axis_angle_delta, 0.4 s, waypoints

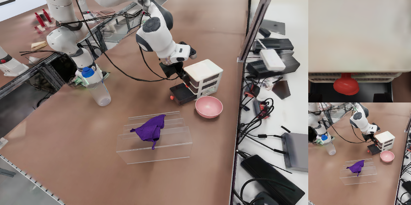R 698 28 126, 30 32 -90, 73 -69 0, 49. Camera 832 -552 638, -34 56 -75, 91 39 -12

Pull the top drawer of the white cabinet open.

position: 0.9 1.0 0.0; rotation: -0.36 0.90 0.26 0.1; gripper: 0.9
